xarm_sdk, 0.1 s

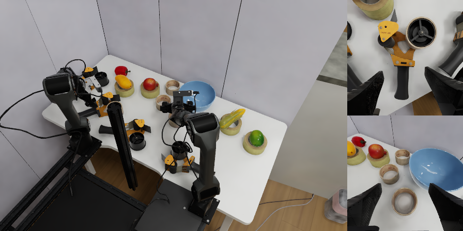R 357 3 148, 73 42 -54, 50 -87 0, 97. L 191 409 116, 27 -12 -95, -44 -90 -1, 84. Camera -435 -399 1144, 56 30 -77, 48 -88 1
right.set_servo_cartesian([356.8, 3.0, 148.0, -179.5, -57.3, 29.5])
right.set_gripper_position(823)
left.set_servo_cartesian([191.1, 409.2, 115.9, -179.3, -17.4, -26.6])
left.set_gripper_position(715)

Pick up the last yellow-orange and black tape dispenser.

right.set_servo_cartesian([356.9, 2.9, 148.2, -179.5, -57.3, 29.5])
right.set_gripper_position(827)
left.set_servo_cartesian([192.2, 407.7, 102.9, -180.2, -17.8, -26.4])
left.set_gripper_position(721)
